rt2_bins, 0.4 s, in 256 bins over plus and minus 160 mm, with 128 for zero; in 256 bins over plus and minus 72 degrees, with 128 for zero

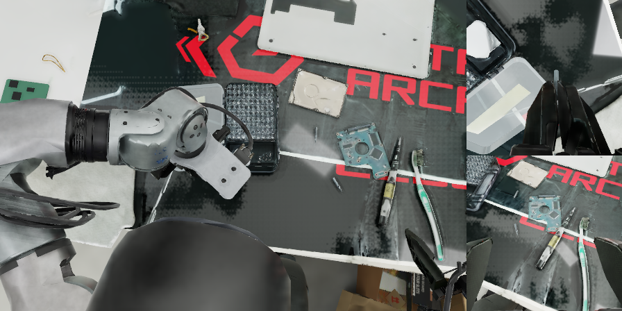R 173 -268 169, 73 38 -57, 41 -91 -7, 82. L 208 67 80, -18 -9 -98, -86 50 12, 3. Camera 106 -5 692, 22 4 -98, 17 -99 0

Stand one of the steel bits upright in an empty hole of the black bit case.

0 128 128 128 128 128 128 0 151 115 134 155 118 95 255
